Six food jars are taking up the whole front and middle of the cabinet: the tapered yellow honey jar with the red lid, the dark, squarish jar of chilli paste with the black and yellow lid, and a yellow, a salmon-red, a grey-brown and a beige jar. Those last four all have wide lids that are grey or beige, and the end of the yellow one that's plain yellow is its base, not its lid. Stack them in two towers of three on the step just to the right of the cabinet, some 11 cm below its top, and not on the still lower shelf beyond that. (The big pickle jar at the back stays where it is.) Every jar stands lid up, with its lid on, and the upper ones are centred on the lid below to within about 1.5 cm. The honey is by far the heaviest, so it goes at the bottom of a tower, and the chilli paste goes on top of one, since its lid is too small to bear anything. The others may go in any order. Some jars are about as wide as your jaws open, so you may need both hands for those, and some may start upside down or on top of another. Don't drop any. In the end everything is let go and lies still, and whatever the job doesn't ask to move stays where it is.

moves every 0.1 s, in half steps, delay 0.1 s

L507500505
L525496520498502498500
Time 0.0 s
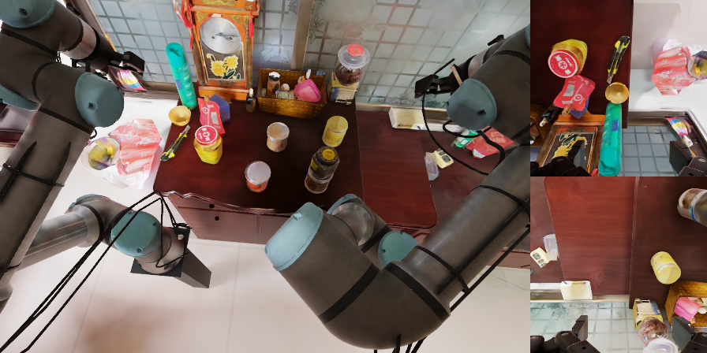C562 R612637382502588547400498508087 L410635397504587548400500507087

L553494543494506499500
L592492571490508498500
L636494599483512496500
L682502622479516497500
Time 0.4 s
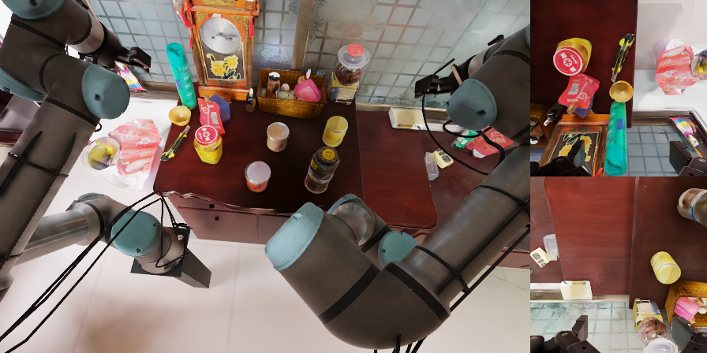C562 R612637382502588547400498508087 L415634401505588546400501509087

L729514639475518498500
L691516611480514499500
L725532614478516499500
L762552612476518500500
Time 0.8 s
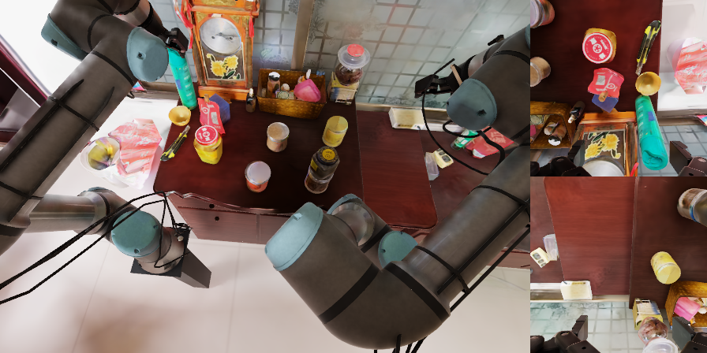C562 R612637382502588547400498508087 L441635418509593537401503516087

L717546587480514501500
L762570586478516501500
L697558559484512502500
L747586556480514503500
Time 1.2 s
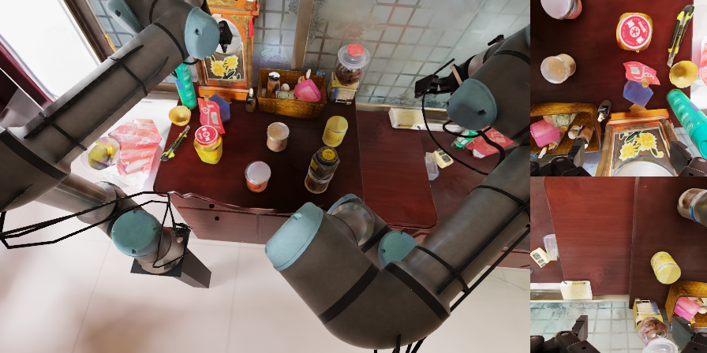C562 R612637382502588547400498508087 L466641428511595529402505521087

L690568538484510504500
L746600534481514505500
L691580522486510504500
L744616512483512507500
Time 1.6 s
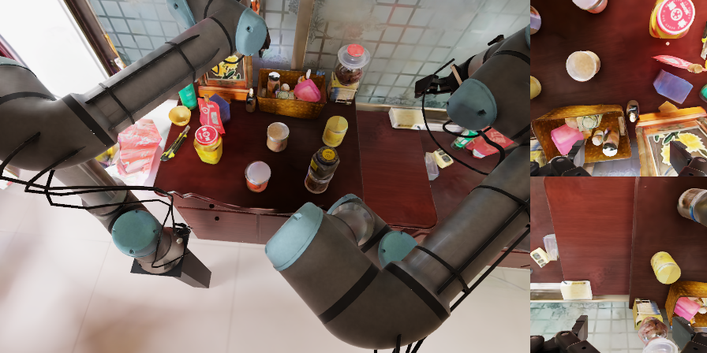C562 R612637382502588547400498508087 L492650434511597521404505526087

L689594504487510506500
L735628491483512507500
L680602489487510506500
L720636471483512509500
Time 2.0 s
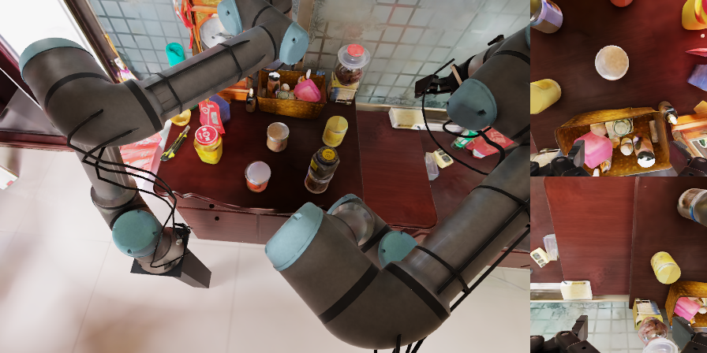C562 R612637382502588547400498508087 L517663435509599514405504530087

L668606475489508506500
L700636456485510508500
L713658439485510510500
L674632447487508508500
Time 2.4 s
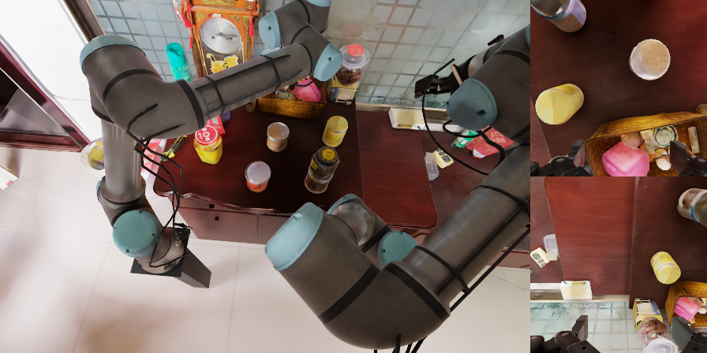C562 R612637382502588547400498508087 L540677432506599508406503534087

L676644435487510510500
L659640429489508510500
L643632430491508509500
L614608440493506507500
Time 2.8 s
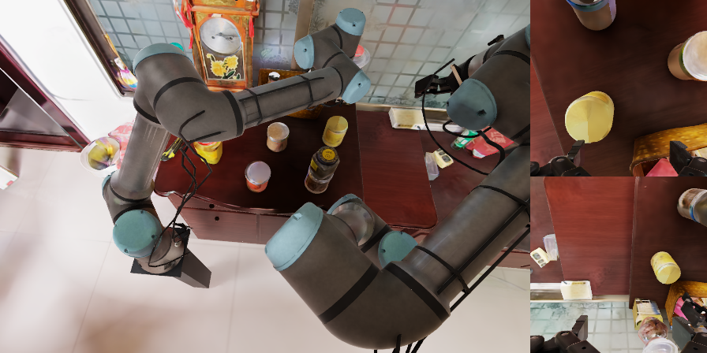C562 R612637382502588547400498508087 L562694425503600503407501537087

L577574458495504505500
L547546475
L524524486
L513512492
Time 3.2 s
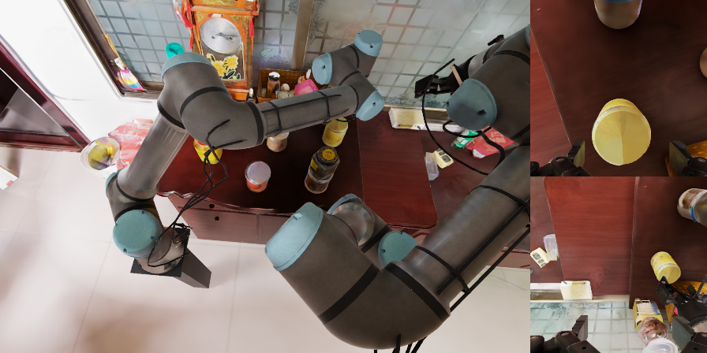C562 R612637382502588547400498508087 L572704419500600500408500539087

L508506497
L504504497
hold
hold
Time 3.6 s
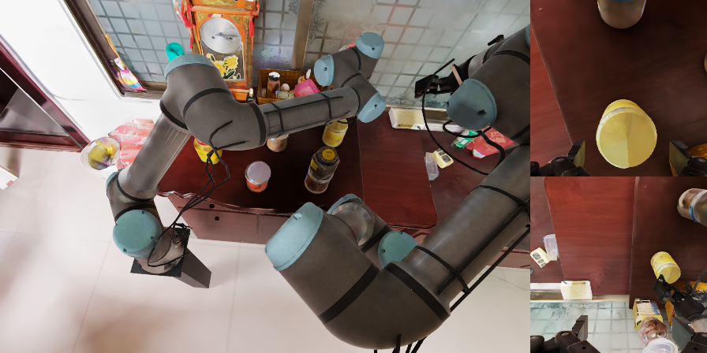C562 R612637382502588547400498508087 L574705418500600500408500539087

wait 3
L498510502
L498522502
L498534502
L496544503
L496548503
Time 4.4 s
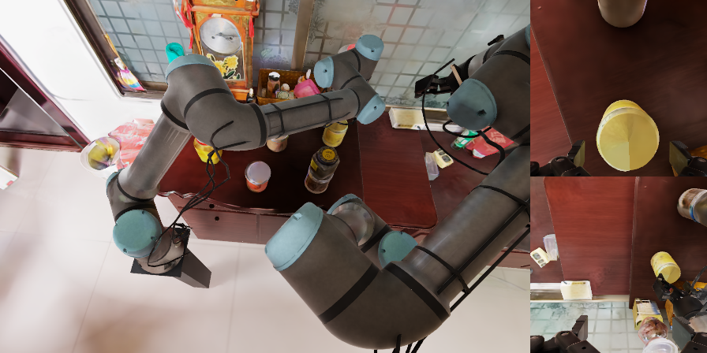C562 R612637382502588547400498508087 L574707418500600500408500539087

L496540503
L496542503
L496542503
L496544503
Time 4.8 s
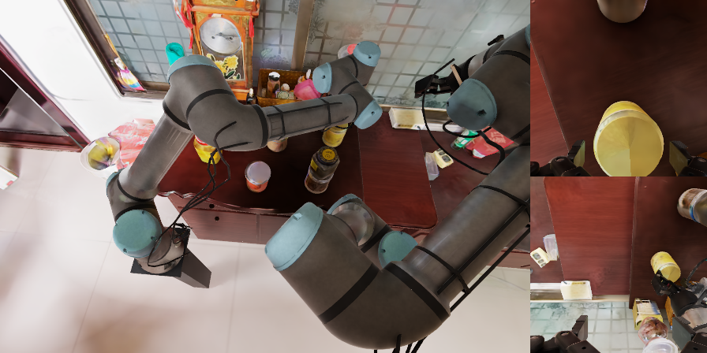C562 R612637382502588547400498508087 L574713418500600500408500539087

L496546503
L496544503
L496538503
L496532503
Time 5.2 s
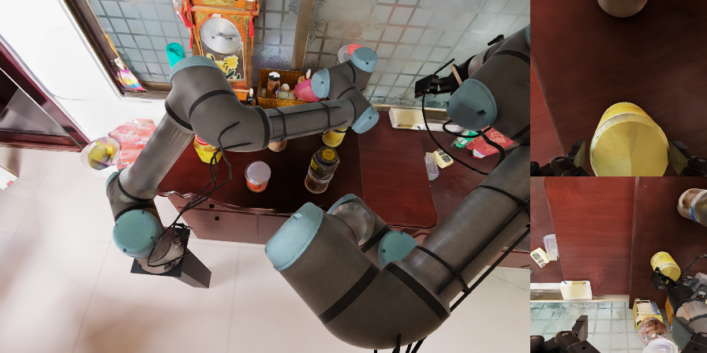C562 R612637382502588547400498508087 L574718418500600500408500539087

L498528500
L498522500
L498518500
L498512500500500500493
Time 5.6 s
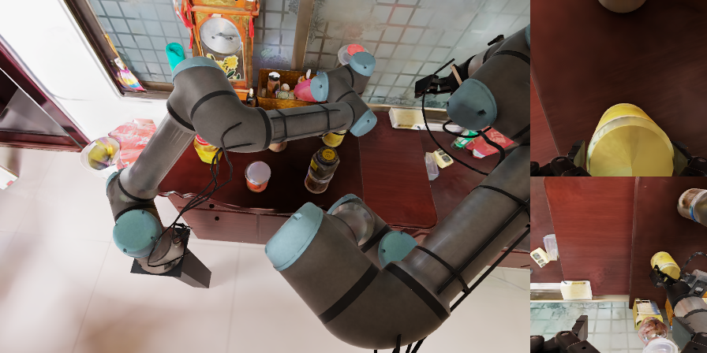C562 R612637382502588547400498508087 L573721418500600500408500539087

L498508500500500500493
L498504502500500500487
L498502502500500500487
L498500502500500500460
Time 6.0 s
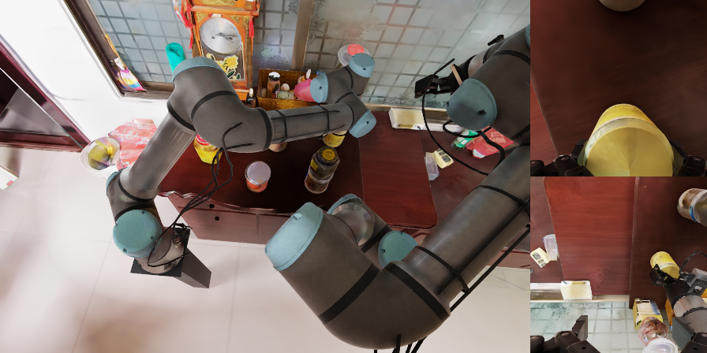C562 R612637382502588547400498508087 L573722418500600500408500539082

L498500502500500500460
L498488500500500500460
L498478500
L498468500
L498458502
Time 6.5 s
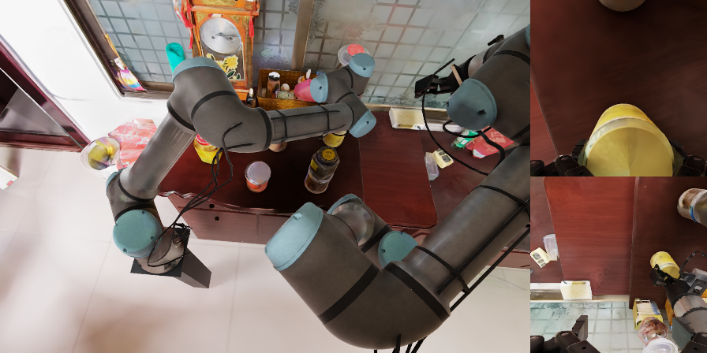C562 R612637382502588547400498508087 L573722418500600500408500539082

L500452502
L501452504
L500462502
L500472502
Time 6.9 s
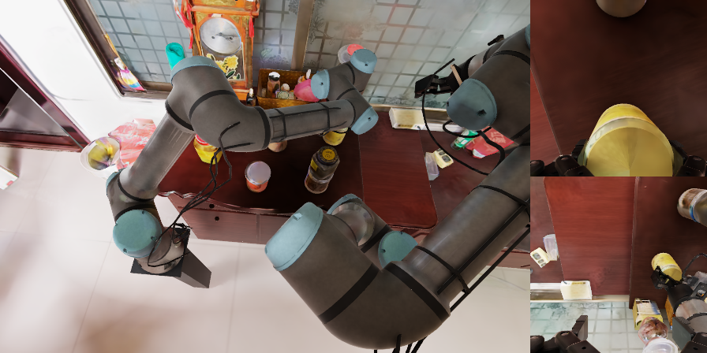C562 R612637382502588547400498508087 L573717418500600500408500539082

L500480502
L500484502
L501488504
L501488504
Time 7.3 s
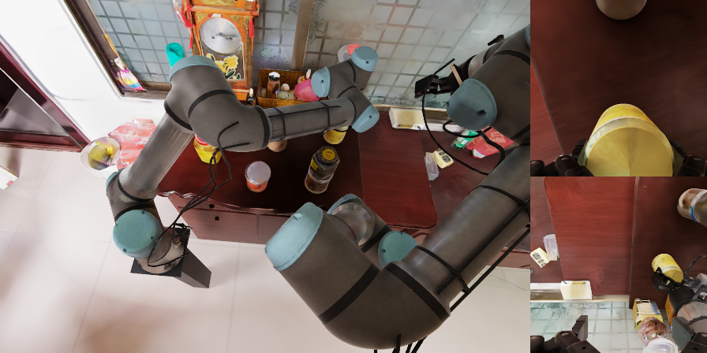C562 R612637382502588547400498508087 L573716418500600500408500539082

L501490504
L500492502
L500496502
hold
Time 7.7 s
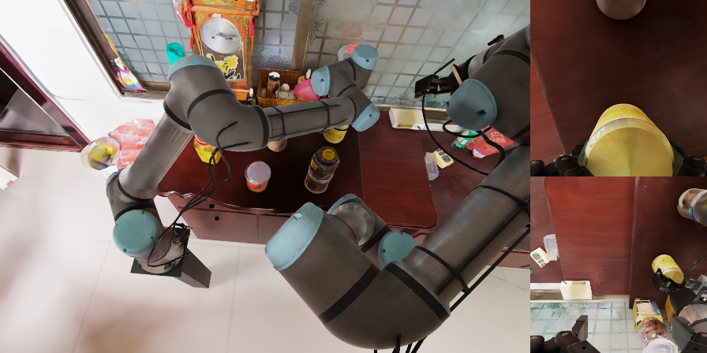C562 R612637382502588547400498508087 L573715419500600500408500539082

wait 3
L502502500
L504500499502498498490
L509498503503496493490
L515494504504492487490
L519490505505488481490
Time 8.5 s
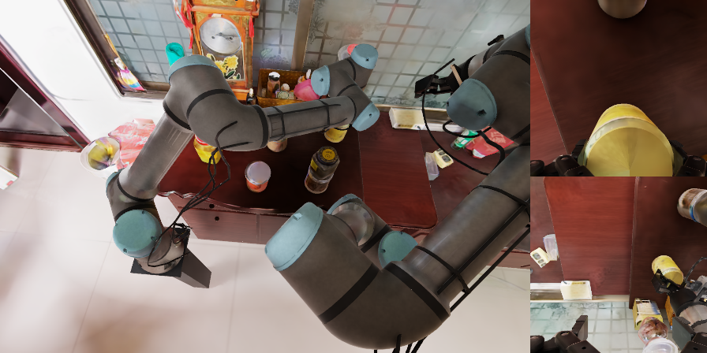C562 R612637382502588547400498508087 L574714419502600501408501538082

L525482506508484474490
L527476508509482468490
L530470510510478462490
L530462510510476458490
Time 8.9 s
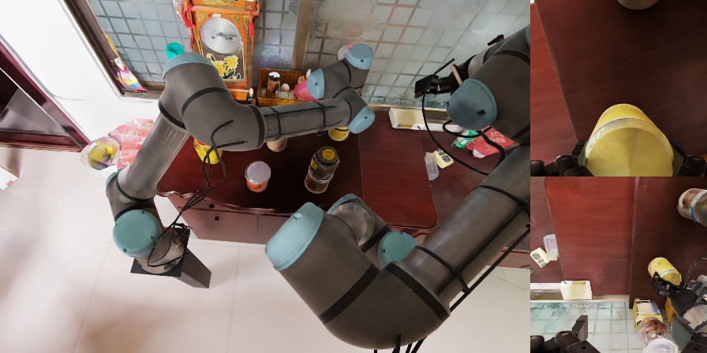C562 R612637382502588547400498508087 L577713420511599504406509534082

L530454510511474452490
L526444508510472448490
L521432505510472444490
L516422502507470440490
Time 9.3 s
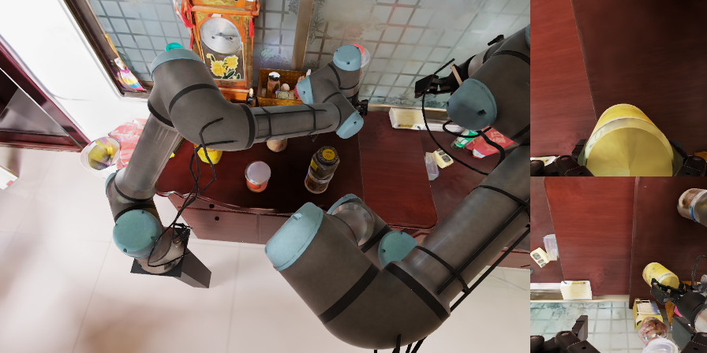C562 R612637382502588547400498508087 L580708421529595510406526524082

L508412497507472436490
L499402490506472434490
L487394484504472431490
L474386478503474429490
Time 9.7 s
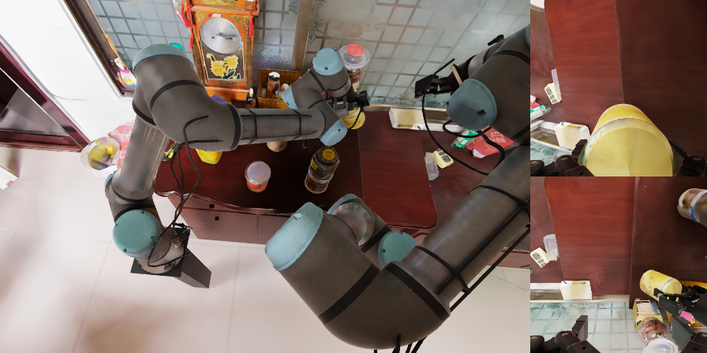C562 R612637382502588547400498508087 L582698421550584518414548515082

L463380471501476429490
L450374465499478429490
L439370459499482429490
L426370451497484430490
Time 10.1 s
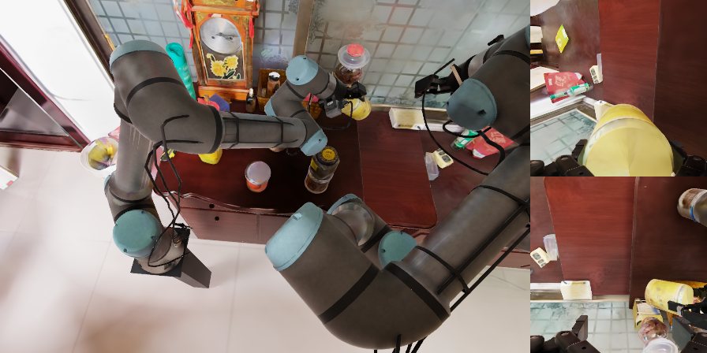C562 R612637382502588547400498508087 L578684418571566525430571507082

L417370446497486430490
L408374439498490432490
L401378436496492434490
L395382433497494438490
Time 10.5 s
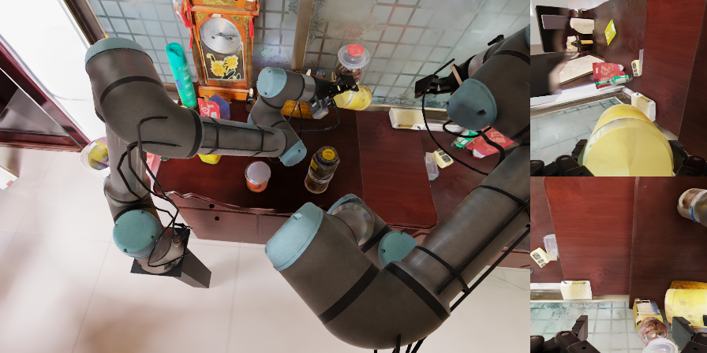C562 R612637382502588547400498508087 L569668412585544530454589503082

L393390431497496442490
L393398433498498446490
L395408435498500450490
L402420438497502456490
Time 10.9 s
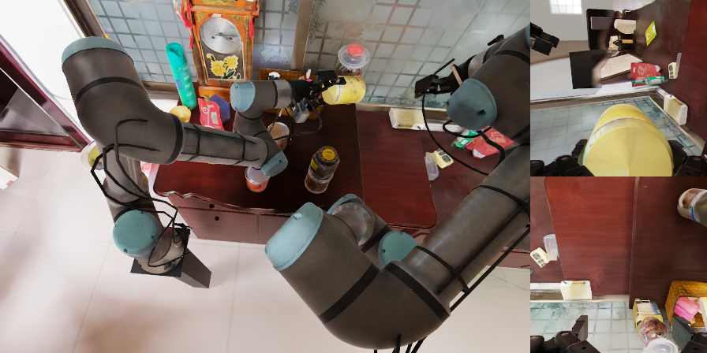C562 R612637382502588547400498508087 L556653403593519531480598501082

L410432443498502462490
L424444451497502468490
L437456459498502476490
L453468471499502482490
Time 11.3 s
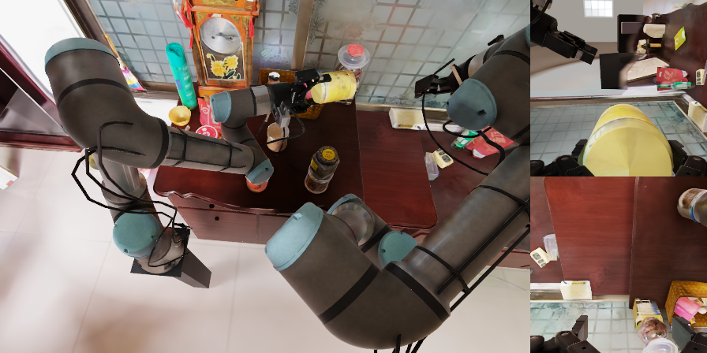C562 R612637382502588547400498508087 L547645398595506531494600500082

L469480480500500488490
L482490489499500494490
L491496493
L495498497
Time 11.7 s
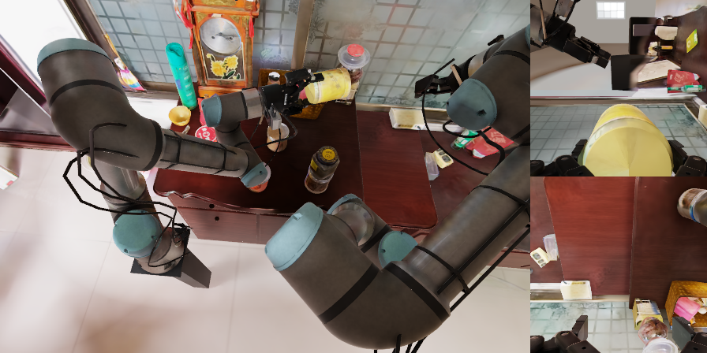C562 R612637382502588547400498508087 L542642395595500530500600500082

hold
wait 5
R498502500498498502500
R490510503495494507500
R479522507488486516500
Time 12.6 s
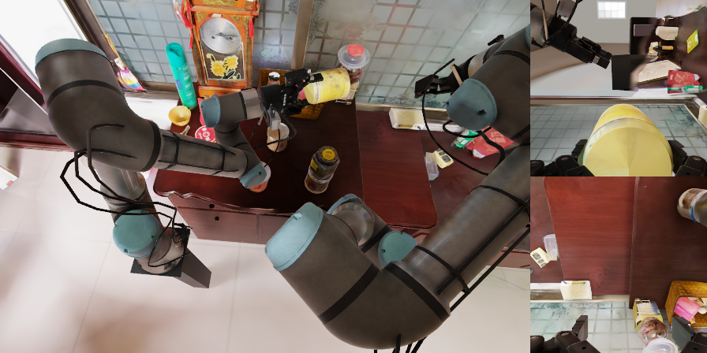C562 R612637382501588547400497508087 L542642394595500530500600500082

R464536514482476525500
R446548516475466536500
R428556519469458547500
R412558519464452558500
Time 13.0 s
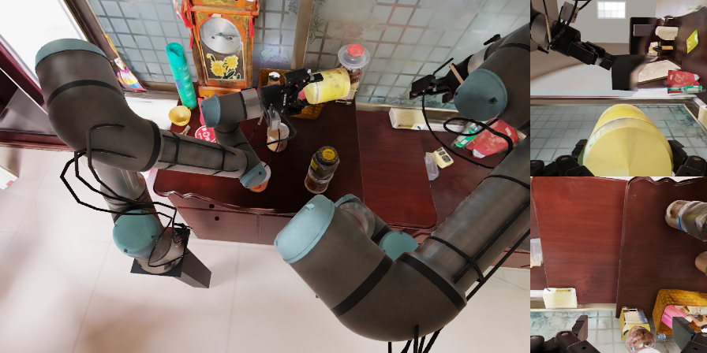C562 R608641384489591540401488500087 L542642394595501530500600500082

R397556517461446566500
R387548515459444577500
R379536514458444583500
R375522515459444589500
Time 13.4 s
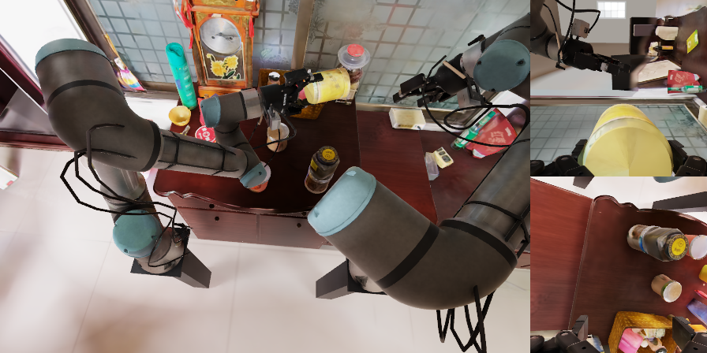C562 R595649386454587517412457481087 L542642395595500530500600500082

R377506518457448593500
R382492522460454595500
R391480529460462595500
R400470537459468593500
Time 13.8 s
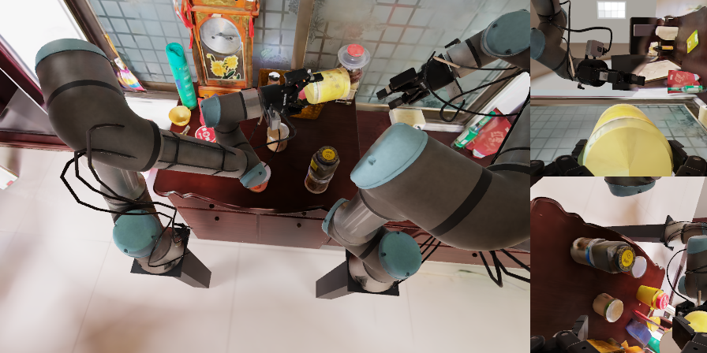C562 R582650388427567493436427475087 L542642395595500530500600500082

R414466545459476589500
R425464554460482583500
R438466560463488574500
R449470562465494564500
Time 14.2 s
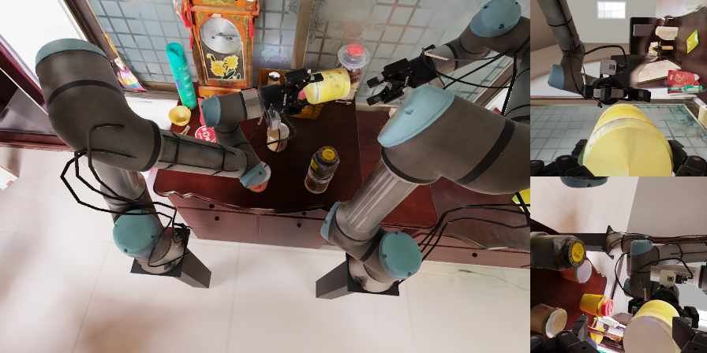C562 R570646393408529473474404486087 L542642395595500530500600500082

R458476559470496553500
R467482551476498542500
R478488540482500529500
R486492526489500518500
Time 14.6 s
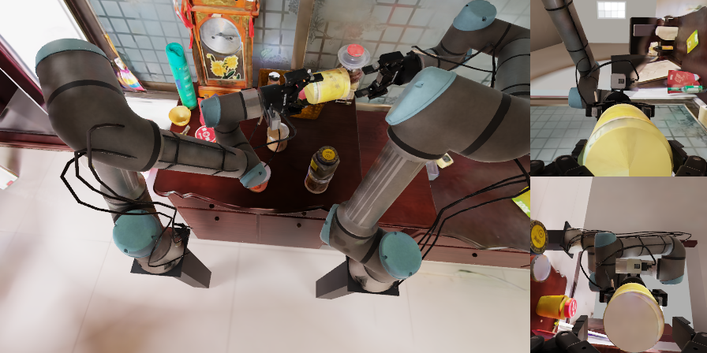C562 R565643400405505470496400497087 L542642395595500530500600500082

R492496515494500511500
R495498509497500505500
R499500504
hold
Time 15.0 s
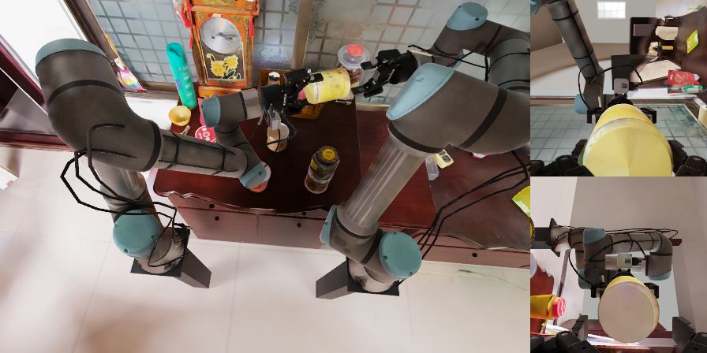C562 R565642402405500470500400500087 L542642395595500530500600500082

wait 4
R487500496
R476498491
R468498489
R463496485
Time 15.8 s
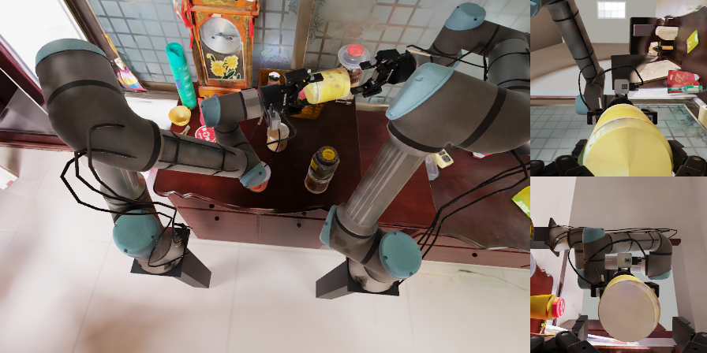C562 R564642402405500470500400500087 L542642395595500530500600500082

R461496484
R463498485
R468498487
R470498488
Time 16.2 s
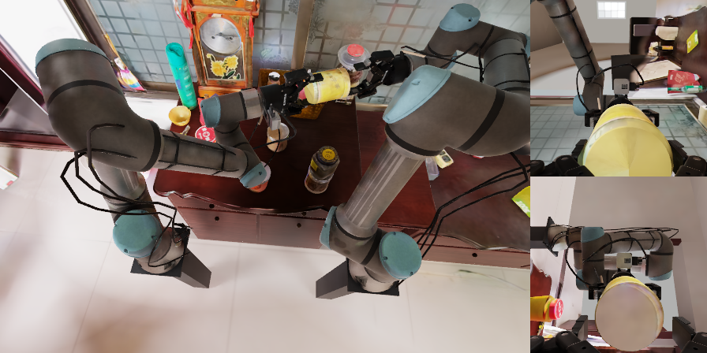C562 R559642400405500470500400500087 L542642395595500530500600500082

R474498490
R474498490
R476498491
R478498491
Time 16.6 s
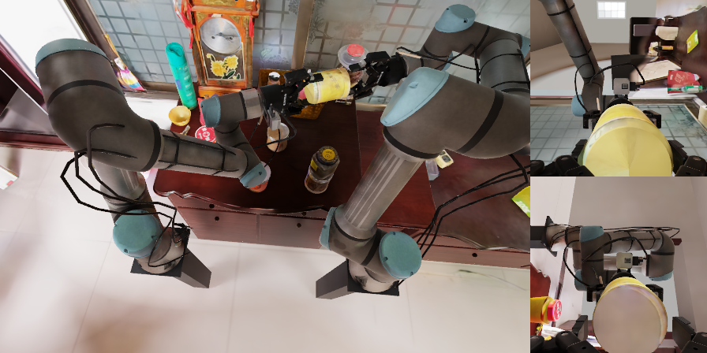C562 R556642399405500470500400500087 L542642395595500530500600500082

R481500493
R483500492
R485500492
R485498494
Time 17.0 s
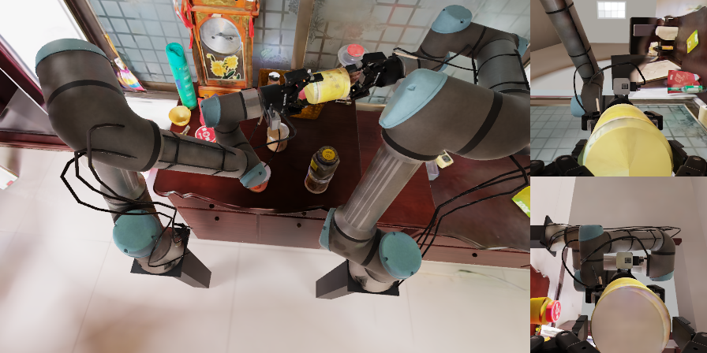C562 R554642398405500470500400500087 L542642395595500530500600500082

R487498494
R489498494
R489498496
R491498495
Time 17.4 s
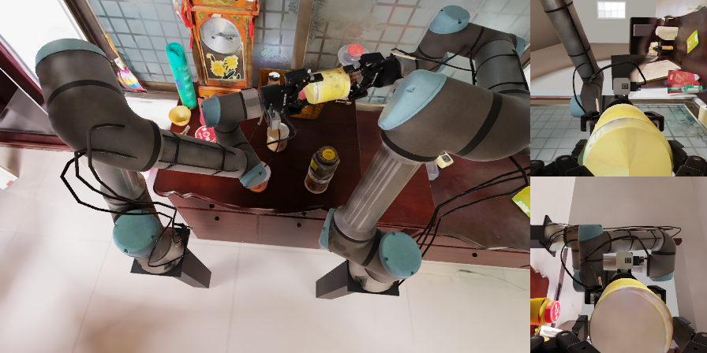C562 R552642398405500470500400500087 L542642395595500530500600500082

R491500495
R491500495
R491500495
R491498495
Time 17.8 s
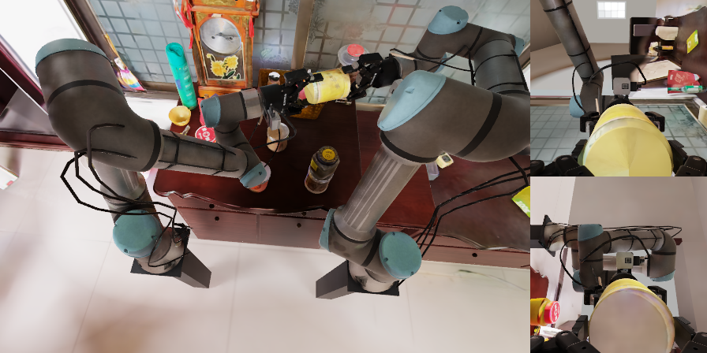C562 R551642397405500470500400500087 L542642395595500530500600500082

R491498495
R491498495
R491498495
R493500497500500500491
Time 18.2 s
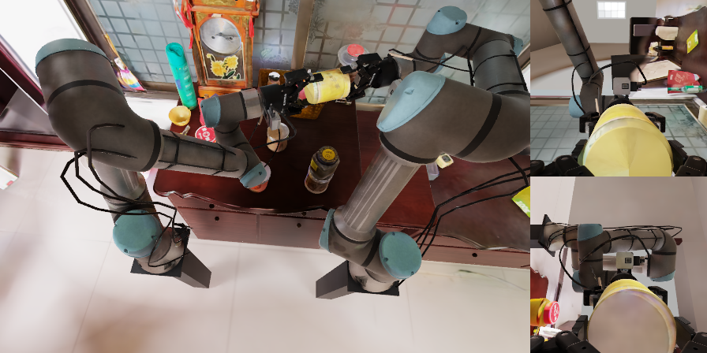C562 R550642397405500470500400500087 L542642395595500530500600500082

R496500499500500500491
R500500498500500500485
R500498498500500500485
R502498500500500500460
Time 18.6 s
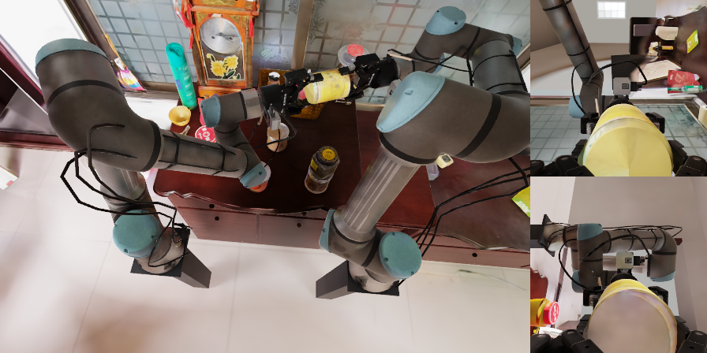C562 R550642397405500470500400500080 L542642395595500530500600500082

R502498500500500500460
R502498500500500500460
hold
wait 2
L500500500500500500514
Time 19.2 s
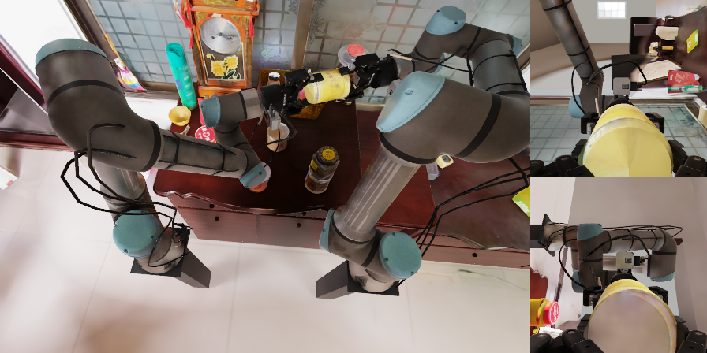C562 R550642397405500470500400500080 L542642395595500530500600500082

L500502500500500500505
L498502500500500500505
L498502500500500500505
R506500501 L493502497500500500505
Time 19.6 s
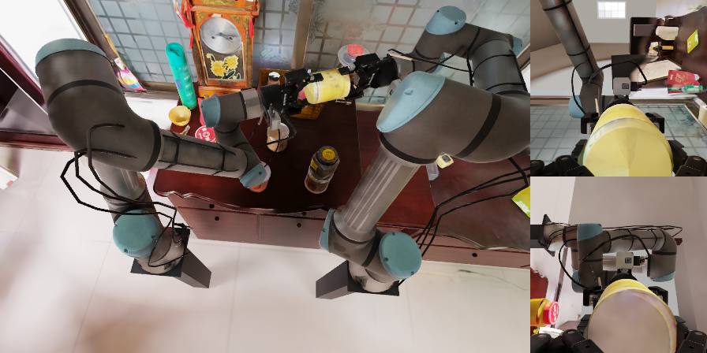C562 R550642397405500469500400500080 L542642395595500530500600500085

R512500502 L487502496
R517500504 L485500494
R519500505 L483498494
R519500505 L483498494
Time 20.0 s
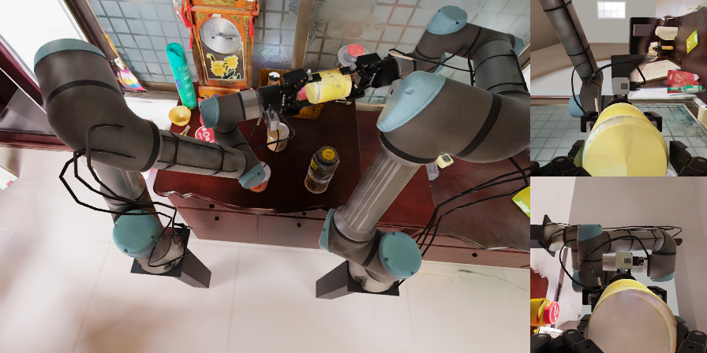C562 R551642397405500469500400500080 L540642394595500531500600500087

R517500506 L483498494
R515500504 L485500494
R515500504 L485500496
R513500504 L487500496
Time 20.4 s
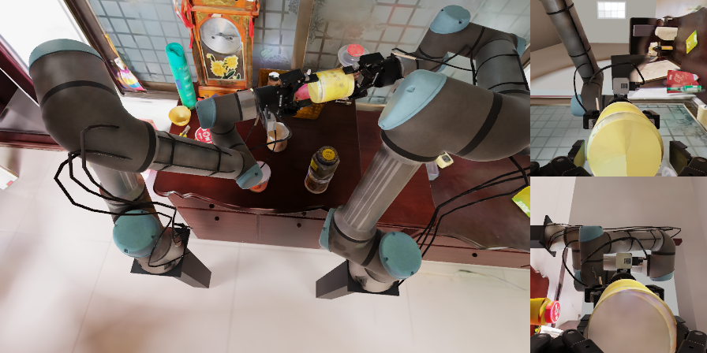C562 R553642398405500469500400500080 L538642394595500531500600500087

R513500504 L489498496
R510500502 L490498498
R510500502 L491498497
R510500502 L491498497
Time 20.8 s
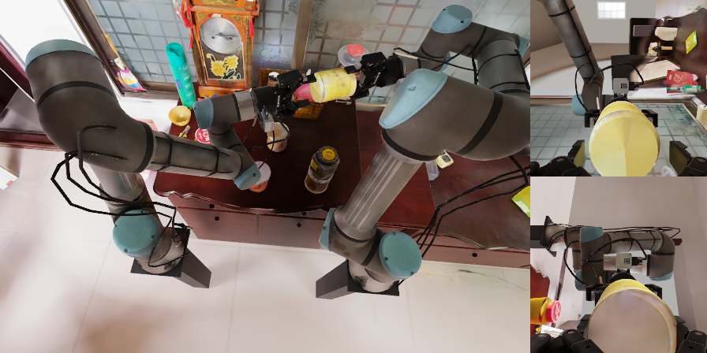C562 R554642398405500469500400500080 L537642393595500531500600500087

R509500503 L491498497
R509500503 L491498497
R509500503 L491500497
R509500503 L491500497
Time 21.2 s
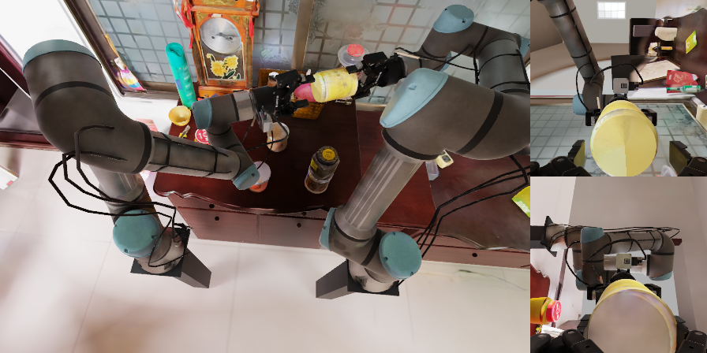C562 R555642398405500469500400500080 L536642393595500531500600500087

R509500503 L491500497
R509500503 L491498497
R510500502 L491498497
R509500503 L493498497
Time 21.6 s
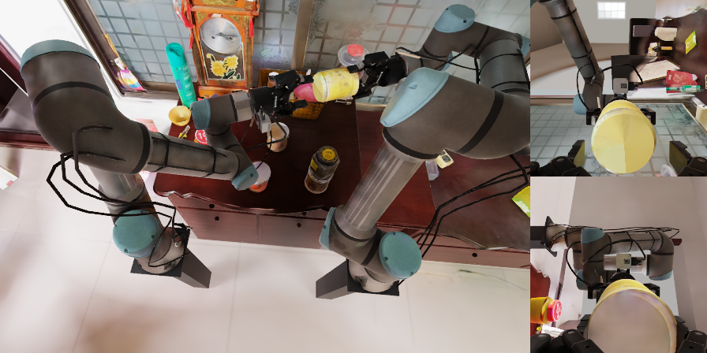C562 R556642399405500469500400500080 L535642393595500531500600500087

R506500501 L495498497
R504500501
hold
hold
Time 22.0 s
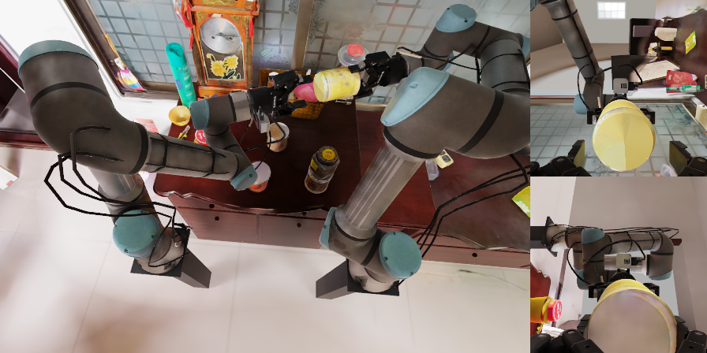C562 R557642399405500470500400500080 L535642392595500531500600500087

hold
R505504495502500498490
R515512481505498491490
R531530465511494482490
R552548446517490467490
R574570430523488452490
R598590425525488438490
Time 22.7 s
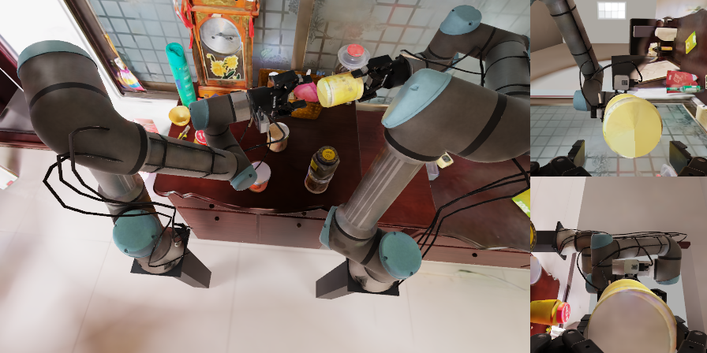C562 R560645396406508468493400496080 L535642392595500530500600500087

R620604423527490425490
R637612431528496415490
R651612441525502409490
R657602454522508408490
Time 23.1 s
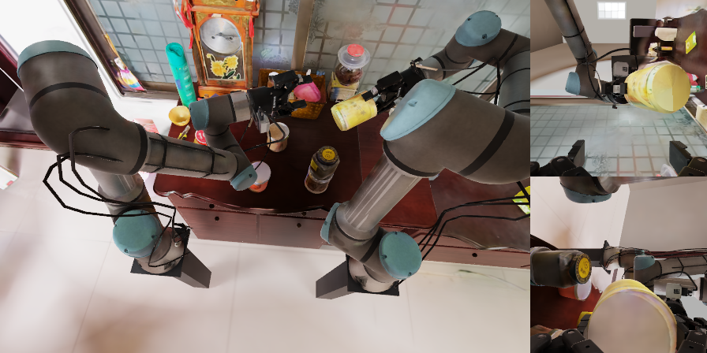C562 R576658385416542466462409483080 L535642392595500530500600500087

R652588465519512412490
R636568475515514425490
R605548482511514442490
R569528490508510462490
